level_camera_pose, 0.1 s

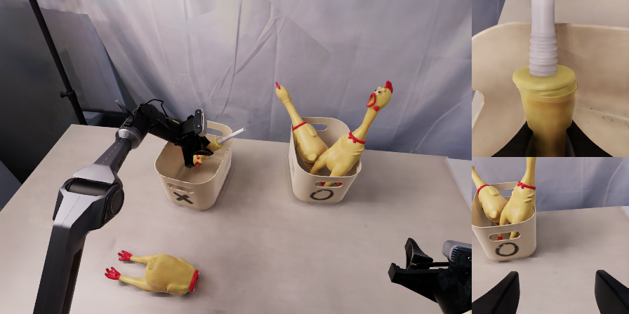R 322 446 206, 21 40 89, 97 0 -22, 57. L -83 614 609, 66 72 22, 4 26 -96, 20. Camera 727, 0 73 68, 100 0 0
R580611301521540589597500478057 L479653402566572522504526404020

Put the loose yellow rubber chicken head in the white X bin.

R581612301520540589597500478058 L480656403566572523506526404000
